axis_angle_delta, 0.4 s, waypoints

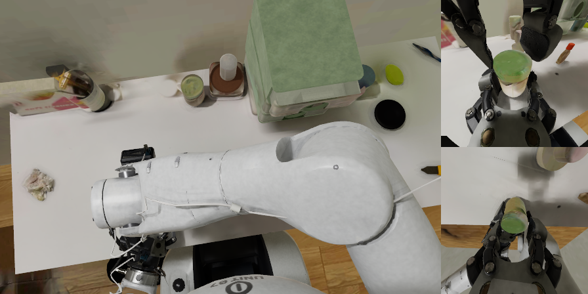R 257 152 89, -2 3 -100, 0 -100 -3, 56. L 257 151 39, 92 -37 -10, -38 -93 -1, 58. Camera 233 9 842, 19 -3 -98, -15 -99 0

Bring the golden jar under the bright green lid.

right position: -0.1 -0.1 0.1; rotation: -0.01 0.13 -0.99 3.5; gripper: 1.5
left position: 0.0 -0.2 0.0; rotation: -0.62 0.37 -0.69 0.7; gripper: 1.7
